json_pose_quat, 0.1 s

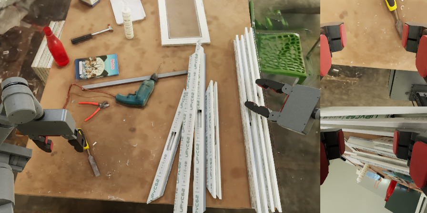R 681 -359 131, 59 55 -60, -81 39 -44, 98. L 381 443 152, -1 1 -100, 2 -100 -1, 106. Camera 17 27 1205, 48 3 -88, 6 -100 -1
{"right": {"position": [0.681, -0.359, 0.131], "rotation": [0.448, -0.550, 0.704, 0.039], "gripper": 0.098}, "left": {"position": [0.381, 0.443, 0.152], "rotation": [0.007, -1.000, -0.010, 0.003], "gripper": 0.106}}

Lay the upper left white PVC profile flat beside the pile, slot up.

{"right": {"position": [0.672, -0.356, 0.130], "rotation": [0.440, -0.558, 0.703, 0.040], "gripper": 0.106}, "left": {"position": [0.381, 0.442, 0.152]}}
